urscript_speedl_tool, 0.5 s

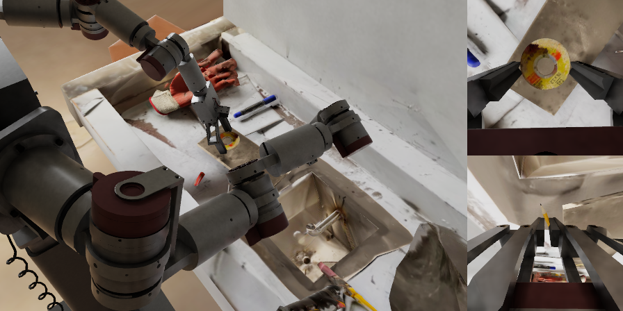R 162 938 787, -14 91 38, -85 8 -52, 7. L -25 933 855, 33 94 -4, -15 1 -99, 76. Camera 957, 0 76 65, 100 0 0

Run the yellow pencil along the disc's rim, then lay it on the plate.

speedl(in_tool([0.010, -0.011, -0.005, 0.02, 0.01, 0.05]), a=5) # right
rq_move(252) # right
speedl(in_tool([0.000, 0.000, 0.000, 0.00, 0.00, 0.00]), a=5) # left
rq_move(43) # left
